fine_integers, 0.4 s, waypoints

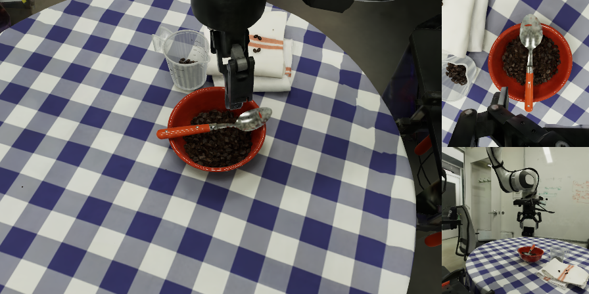R 562 -15 192, 1 0 -100, -29 96 -1, 84. Camera 543 278 564, 4 -46 -89, -100 -8 0
56172,-1518,19167,-4520,31043,-86,8380

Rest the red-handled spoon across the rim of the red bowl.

done
